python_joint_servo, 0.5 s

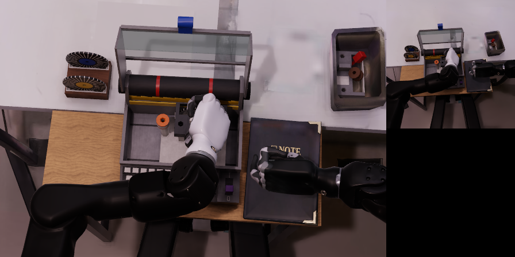R joints -65 -60 79 -12 -88 -6 -30, 432 -166 160, 56 30 -77, -35 93 10, 23, tips -28 93 160, -33 138 175, -34 100 113, -51 109 108, -69 116 101. L joints -71 10 -74 11 71 28 -64, 512 -40 116, 31 49 -82, 80 -59 -5, 9, tips -11 115 150, -9 156 145, 8 124 97, 22 122 94, 44 125 93. Camera 157 -28 1267, 28 -1 -96, -2 -100 0
right.servo_j([-1.143, -1.052, 1.383, -0.211, -1.532, -0.113, -0.525])
right.gripper.move(0.023)
right.move_thumb(-0.028, 0.093, 0.160)
right.move_index(-0.033, 0.138, 0.175)
right.move_middle(-0.034, 0.100, 0.113)
right.move_ring(-0.051, 0.109, 0.108)
right.move_little(-0.069, 0.116, 0.101)
left.servo_j([-1.234, 0.181, -1.295, 0.187, 1.238, 0.487, -1.120])
left.gripper.move(0.009)
left.move_thumb(-0.011, 0.115, 0.150)
left.move_index(-0.009, 0.156, 0.145)
left.move_middle(0.008, 0.124, 0.097)
left.move_ring(0.022, 0.122, 0.094)
left.move_little(0.044, 0.125, 0.093)

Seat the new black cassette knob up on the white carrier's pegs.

right.gripper.move(0.029)
right.move_thumb(-0.028, 0.094, 0.160)
left.servo_j([-1.234, 0.181, -1.294, 0.187, 1.236, 0.487, -1.121])
left.gripper.move(0.024)
left.move_thumb(-0.011, 0.113, 0.151)
left.move_index(-0.009, 0.160, 0.146)
